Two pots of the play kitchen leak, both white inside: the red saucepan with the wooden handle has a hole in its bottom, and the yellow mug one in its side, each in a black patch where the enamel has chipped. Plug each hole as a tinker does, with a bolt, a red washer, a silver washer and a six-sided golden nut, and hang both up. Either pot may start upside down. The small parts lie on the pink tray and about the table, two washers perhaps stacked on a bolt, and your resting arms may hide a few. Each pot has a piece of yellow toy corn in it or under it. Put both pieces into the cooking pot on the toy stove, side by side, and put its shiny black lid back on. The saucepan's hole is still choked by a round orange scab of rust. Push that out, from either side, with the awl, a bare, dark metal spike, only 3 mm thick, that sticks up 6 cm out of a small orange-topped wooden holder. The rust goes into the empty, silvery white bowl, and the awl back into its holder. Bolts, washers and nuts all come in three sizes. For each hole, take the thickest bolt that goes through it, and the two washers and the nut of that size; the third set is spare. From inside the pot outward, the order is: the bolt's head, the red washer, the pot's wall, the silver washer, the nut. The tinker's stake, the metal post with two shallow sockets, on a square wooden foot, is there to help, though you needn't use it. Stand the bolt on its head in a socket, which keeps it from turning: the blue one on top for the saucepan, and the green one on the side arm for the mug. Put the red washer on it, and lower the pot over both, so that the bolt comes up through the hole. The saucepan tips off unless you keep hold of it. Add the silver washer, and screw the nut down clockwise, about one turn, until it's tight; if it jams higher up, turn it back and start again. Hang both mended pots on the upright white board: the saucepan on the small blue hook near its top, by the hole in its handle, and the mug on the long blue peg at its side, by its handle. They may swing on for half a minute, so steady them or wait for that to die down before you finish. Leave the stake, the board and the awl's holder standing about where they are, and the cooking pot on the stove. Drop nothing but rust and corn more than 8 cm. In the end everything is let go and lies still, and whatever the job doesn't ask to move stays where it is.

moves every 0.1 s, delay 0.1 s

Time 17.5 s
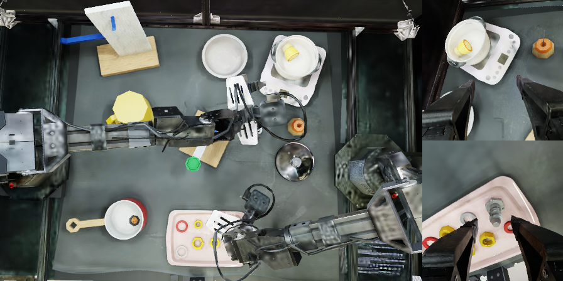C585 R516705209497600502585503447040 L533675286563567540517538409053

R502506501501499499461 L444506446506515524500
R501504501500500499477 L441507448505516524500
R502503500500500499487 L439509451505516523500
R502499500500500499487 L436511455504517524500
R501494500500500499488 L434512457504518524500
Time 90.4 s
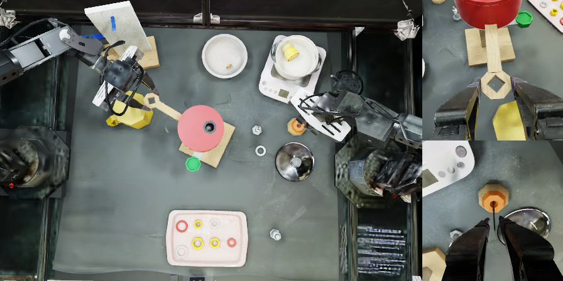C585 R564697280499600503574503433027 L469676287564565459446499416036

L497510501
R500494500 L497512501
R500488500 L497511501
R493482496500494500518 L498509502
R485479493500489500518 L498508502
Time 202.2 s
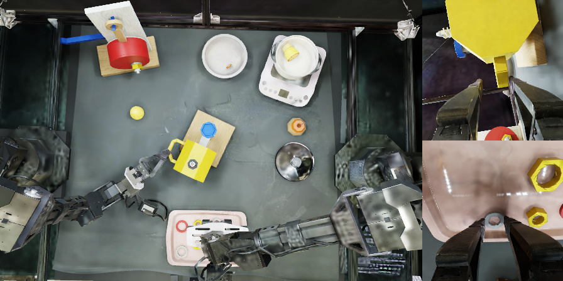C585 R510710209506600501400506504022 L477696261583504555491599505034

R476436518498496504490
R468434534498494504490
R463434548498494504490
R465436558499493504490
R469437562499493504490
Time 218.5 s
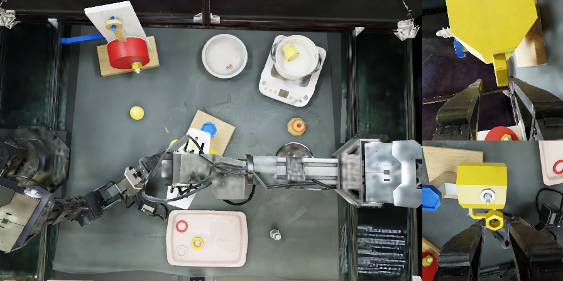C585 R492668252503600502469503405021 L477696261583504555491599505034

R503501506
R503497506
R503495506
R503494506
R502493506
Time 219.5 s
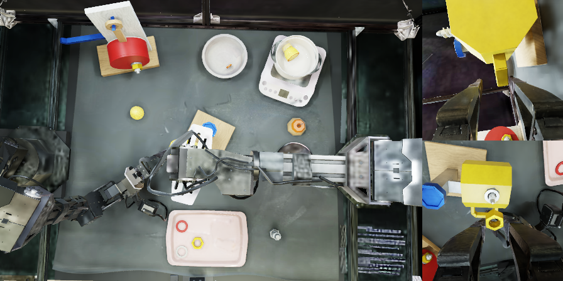C585 R493669253501600502471502404021 L477696261583504555491599505034

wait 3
R500504500
R500508500
R501515500
R501518500
R500517500
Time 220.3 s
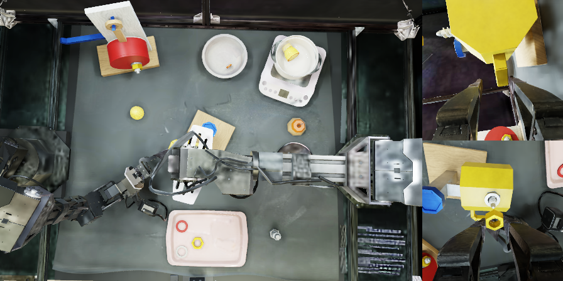C585 R493673253501600502471502404021 L477696261583504555491599505034

R499515500
R500511500
R500509500
R500505501
R499503501
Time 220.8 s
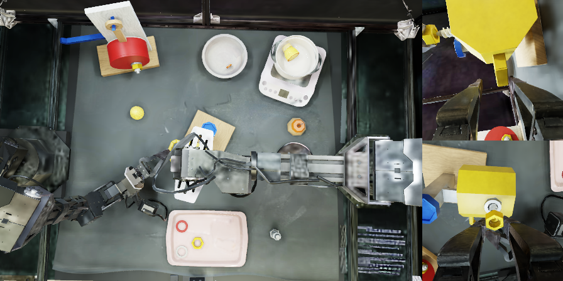C585 R493677253501600502471502404021 L477696261583504555491599505034

R500502501
hold
R500502500
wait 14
R500502499
R500503499
R499504500
R499505499
R500506499
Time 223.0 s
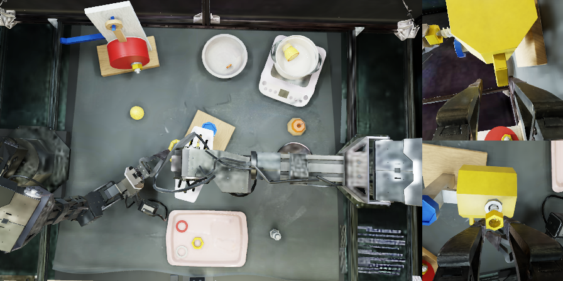C585 R493678253500600502471502404021 L477696261583504555491599505034

R500507499
R500506499
R500506499
R500506499
R500508499
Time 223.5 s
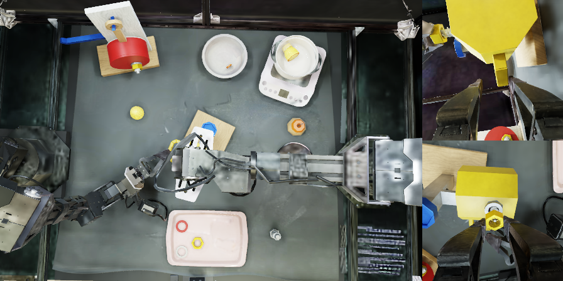C585 R493679253500600502471502404021 L477696261583504555491599505034

R500508500
R500508500
R500509499
R500509499
R500509499
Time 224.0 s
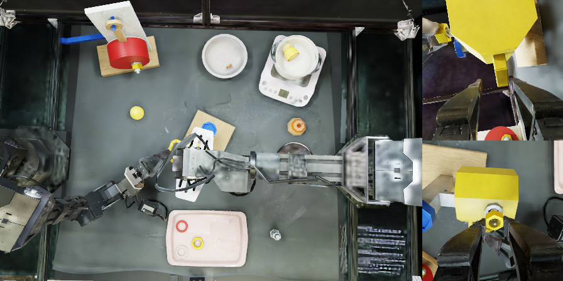C585 R493681253500600502471502404021 L477696261583504555491599505034

R500509500
R500500500500500500490
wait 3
R500500499499524500490
R500501499499547500490
R500501500499559500490
R499502499499561499490
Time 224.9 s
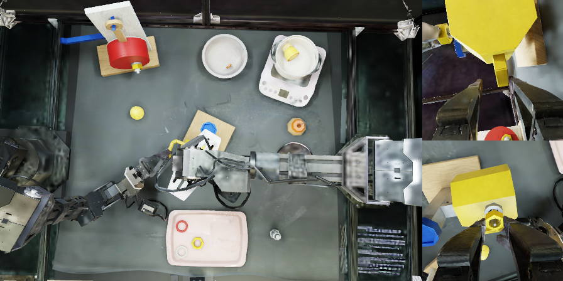C585 R494681253500600501430500429021 L477696261583504555491599505034

R499503499499562499490
R499503499499562499490
R498503498499562499490
R498503499499562499490
R497502499499562499490
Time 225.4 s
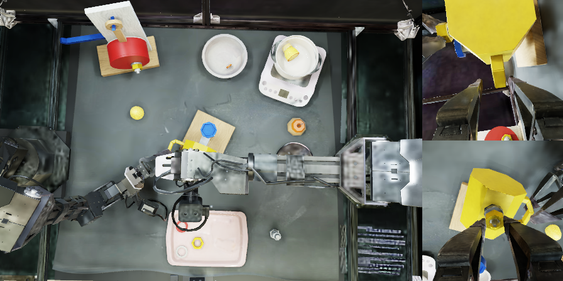C585 R495681250500600498403500523021 L477696261583504555491599505034

R497503499499561499490
R497503499499562500490
R497503500499562500490
R497504501499562499490
R497503501499562499490
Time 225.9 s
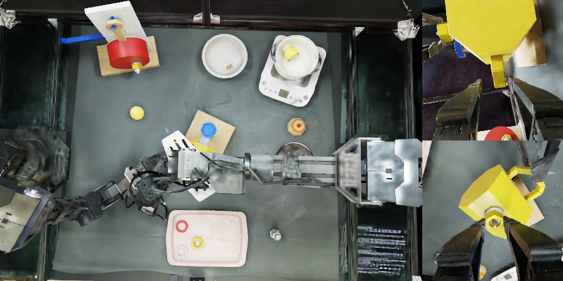C585 R493682249498600498469502595021 L477696261583504555491599505034

R498504501499562499490
R498504501499563500490
R499504502499563500490
R500504502498562499490
R499502502499562500490
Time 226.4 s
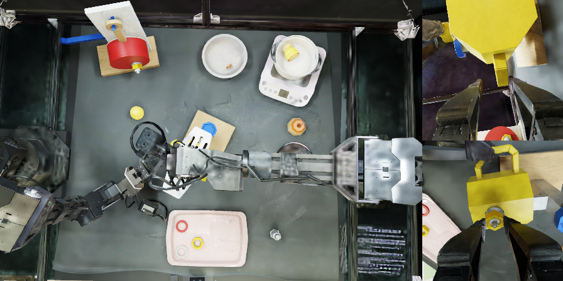C585 R490682249496600499565504576021 L477696261583504555491599505034

R500503501499562499490
R500502501499563500490
R501502501499562500490
R501502501499562500490
R500501500499562500490
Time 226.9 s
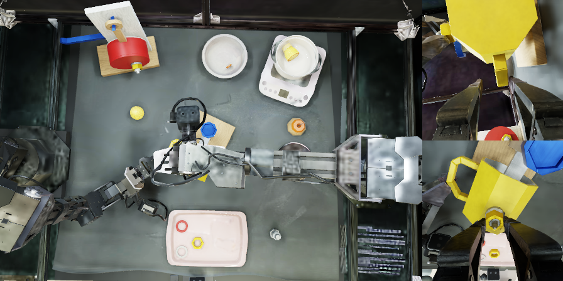C585 R490683252496600501599504484021 L477696261583504555491599505034

R500501500499554500490
R501501500499545500490
R500500500500540500490
R501501500500540499490
R500500500500534500490
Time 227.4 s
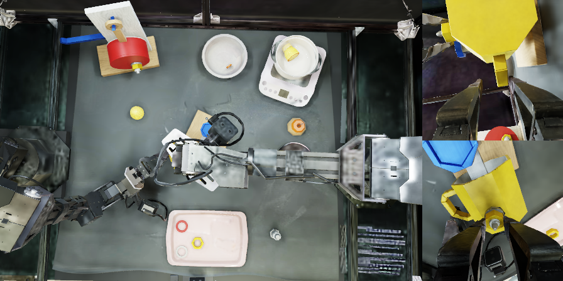C585 R491683253498600502559503419021 L477696261583504555491599505034

R501500500500528500490
R500501500500525500490
R501501500500525500490
R500500500500525500490
R501500500500525500490
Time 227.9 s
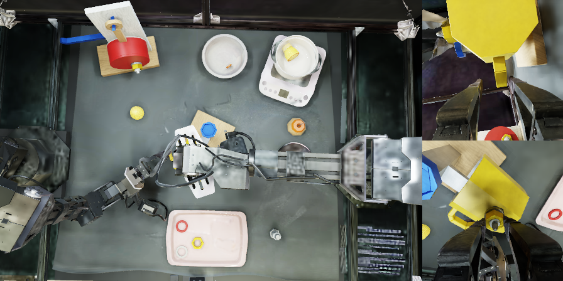C585 R492683253498600502520502402021 L477696261583504555491599505034

R500500500501515500490
R500501500501506500490
hold
hold
R500500500500500500490
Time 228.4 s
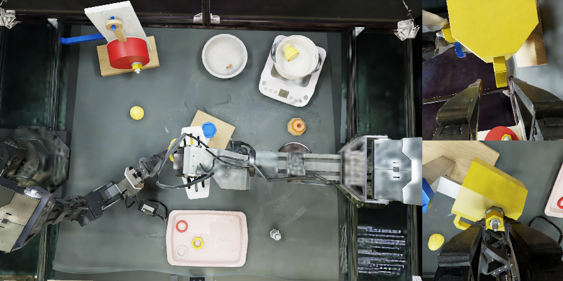C585 R492683253498600502507502400021 L477696261583504555491599505034

R500500500
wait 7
R500500500500500500516
R500500501500500500516
R500500500500500500512
hold
hold
hold
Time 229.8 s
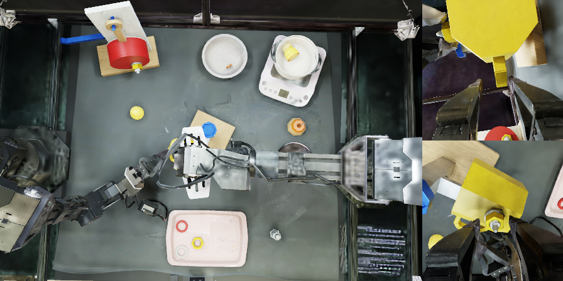C585 R492683253499600502507502400035 L477696261583504555491599505034

hold
R499499500500490500500
R499499500500480499500
R500500500501465498500
R498500500501454499500
R498500501501448499500
R497500501501447500500
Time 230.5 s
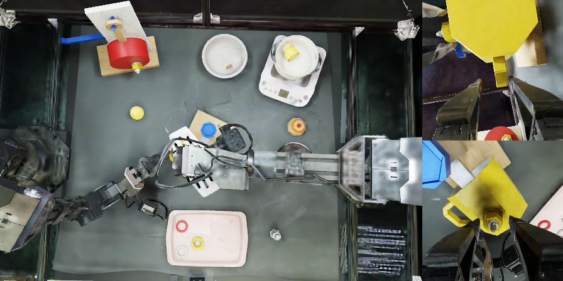C585 R492683253499600502561502421035 L477696261583504555491599505034

R498501501501458500500
R497500501500468500500
R498501501500483500500
R498500501500493500500
R497500501
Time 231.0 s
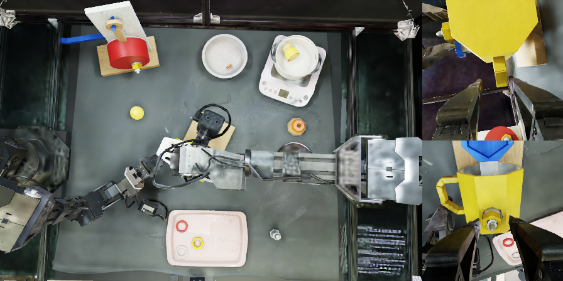C585 R491683252499600502590502456035 L477696261583504555491599505034

R497500501
R497500501
R498499501
hold
hold
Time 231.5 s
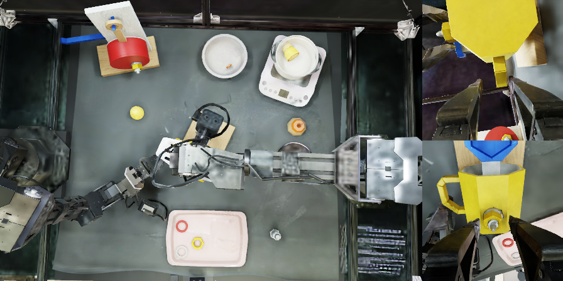C585 R490683252498600502590502456035 L477696261583504555491599505034

hold
hold
hold
R499500499500498500466
R498502498500496500466
R498503498500497500480
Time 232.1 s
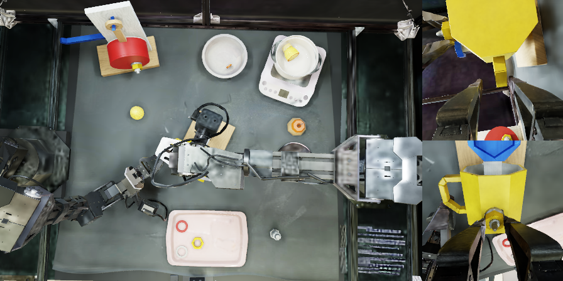C585 R490683252498600502591502458021 L477696261583504555491599505034

R499502498500499500481
R500503498500499500481
R500503499
R500504498500509500490
R500504498500518500490
R500504498500523500490
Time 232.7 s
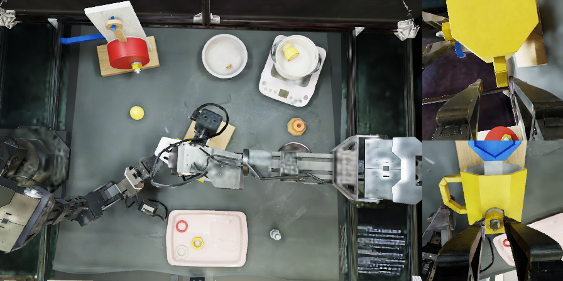C585 R490683252499600502587502450021 L477696261583504555491599505034

R501504498500525500490
R501503498500525500490
R501503497500525500490
R501504498501525500490
R501504499501525500490
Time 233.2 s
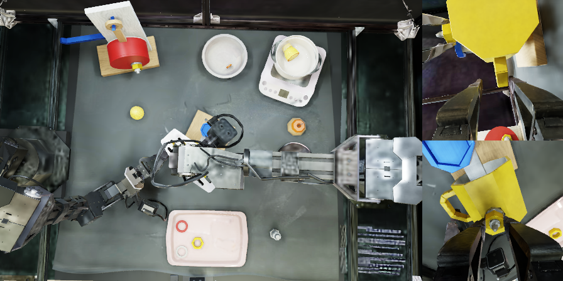C585 R491684253500600503560502420021 L477696261583504555491599505034

R501503498501524500490
R501503499500525501490
R500500500500500500490
R500500500500500500490
hold
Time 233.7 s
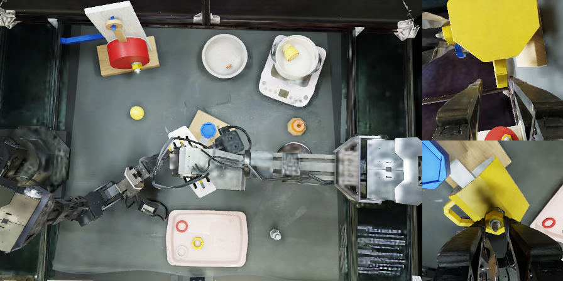C585 R491684253500600503544503410021 L477696261583504555491599505034

R500500499500503500490
hold
hold
R500500499500501500518
R500501499500501500518
R500500499500501500515
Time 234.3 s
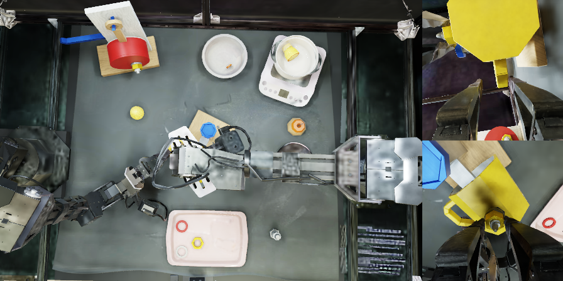C585 R491683253500600503541503409036 L477696261583504555491599505034

hold
hold
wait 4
R501495500 L501500502500503501500
R501489500 L502499503500506501500
R501477500 L503499506500510502500
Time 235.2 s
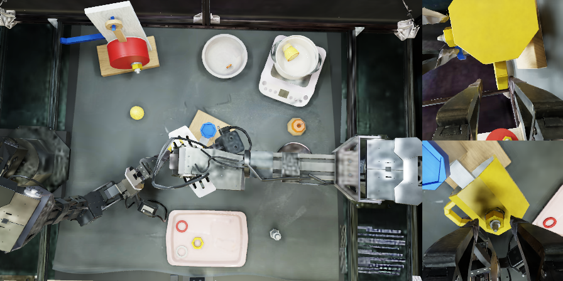C585 R491683253501600503541503409038 L478696260585505552491599506034

R502467499 L503499510499513502500
R513461500 L502499509499512502500
R523457499 L500499507499509501500
R540463499 L500498503500505500467
R554474498 L499499501500502500467
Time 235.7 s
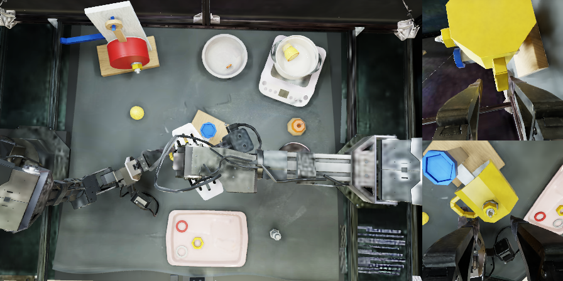C585 R498669253500600503540503409038 L479696263592508538489599507020

R564482497 L498499502500500500481
R570487497 L499499502500500500488
R566492497 L499497502499500500488
R560495498 L499495502500500500488
R544498498 L498493499
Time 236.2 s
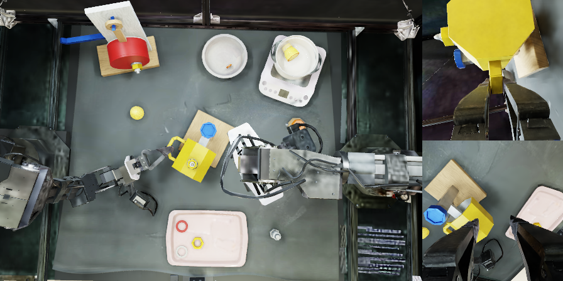C585 R525662252499600503540504409038 L479696263592508537489599507013

R532501499 L498491497
R518503499 L495490487
R509504499 L492491478
R504505500 L486490465
R503505500 L482489459
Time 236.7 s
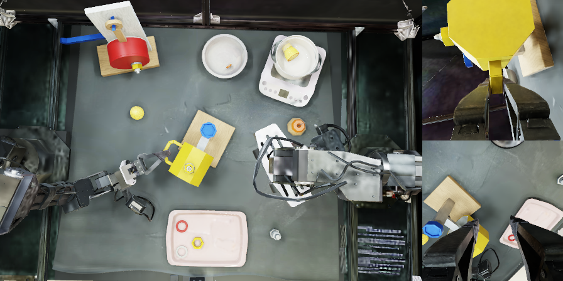C585 R533661252498600503540504409038 L476692257592507538489599507013

R503505499 L475482461502499501490
R502505500 L470475467503497502490
R502503499 L464469481502496504490
R501503499 L461466491501496506490
L459473501500498510490
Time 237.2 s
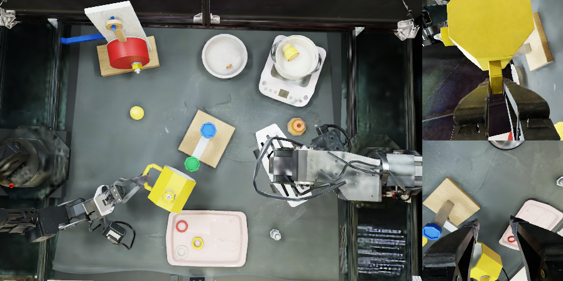C585 R533662251499600503540503409038 L462679244591509541485598512013

L459481504498500513490
L460493505497504517490
L462501505496506518490
L468507513499504518490
L474508521504500517490
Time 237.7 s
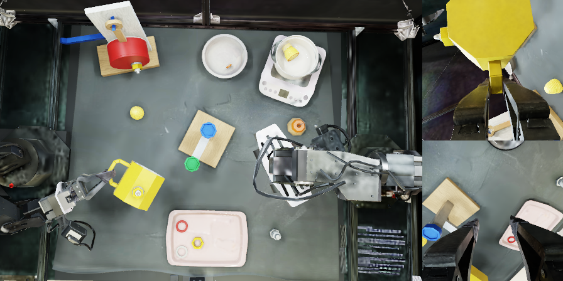C585 R533662251500600503540503409038 L445674249588531537463592512013

L479504538510491516490
L482499550515484515490
L478493562519477516490
L473490567521473517490
L465489563519472520490
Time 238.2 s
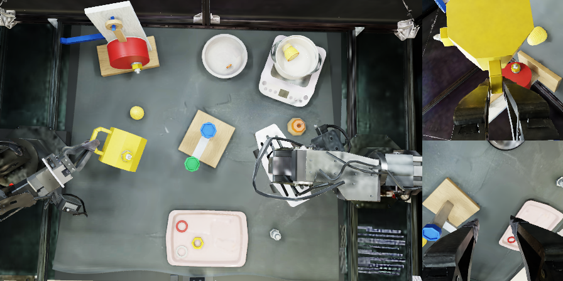C585 R533662251500600503540503409038 L434673272566538565437576519013

L459488559518472523490
L453488551514472525490
L448487545511471527490
L443488536506472529490
L439488529503471530490
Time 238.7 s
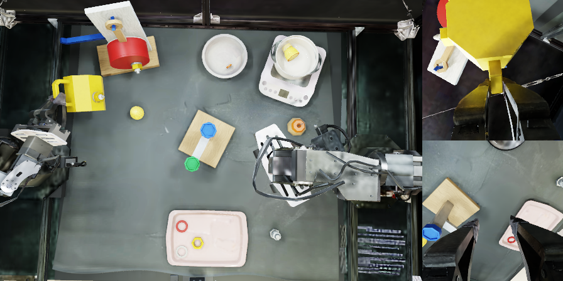C585 R533662251500600503540503409038 L409669296514538592408540498013

L444490520499474528490
L449492514495476527490
L470498513491484520490
L488502515489490514490
L513507525489500506490
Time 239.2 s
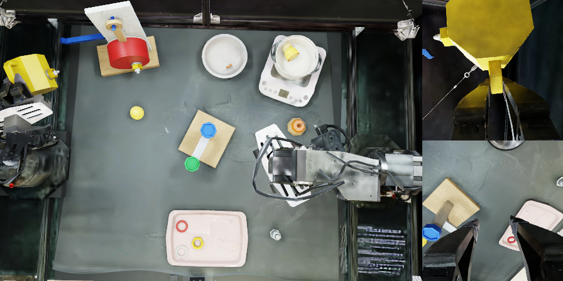C585 R533662251500600503540503409038 L388668304470543585406502466013

L531509533490507502490
L536509537492510499490
L534507538494511499490
L527503531496509499490
L520502524498507500490
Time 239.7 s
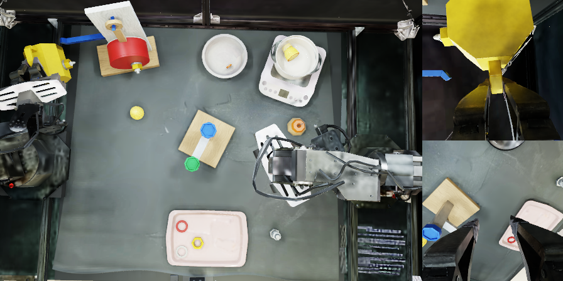C585 R533662251500600503540503409038 L397673317478554581403498475013

L515499514499505500490
L511497509500503501490
L509496506
L508496505
L508497505
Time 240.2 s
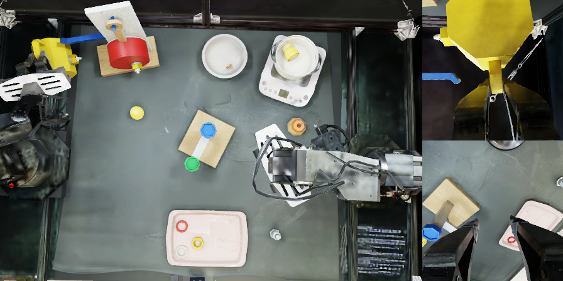C585 R533662251500600503540503409038 L399674319480555581403498478013

L508496505
L506497504
L503498502
L501499501
hold
